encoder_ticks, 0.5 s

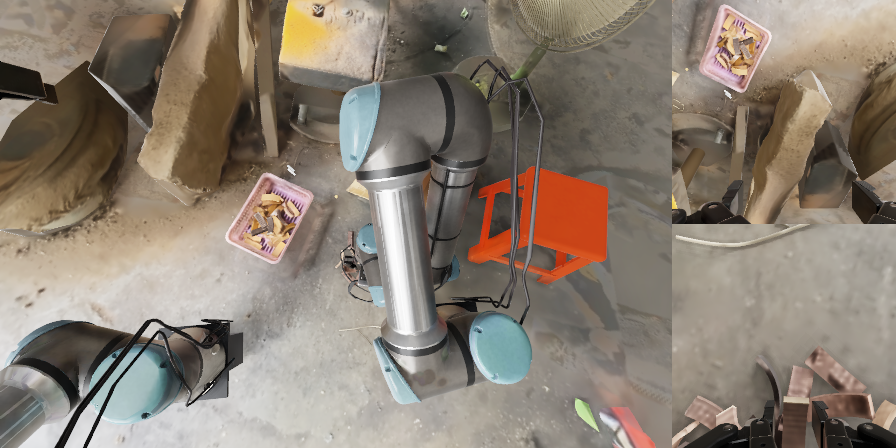R joints 98 -30 151 -205 -92 23, 211 -149 -422, -11 -5 -99, 24 97 -7, 34. L joints 73 -126 111 -103 -82 -15, 375 366 239, 50 -2 -87, 0 100 -2, 88. Camera 80 -1 566, 29 -7 -96, -9 -100 4
3168,1707,3770,-283,1001,2305,34,2877,610,3310,872,1112,1876,88

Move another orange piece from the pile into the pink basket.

3169,1635,3790,-232,1001,2305,31,2877,610,3310,872,1112,1876,88
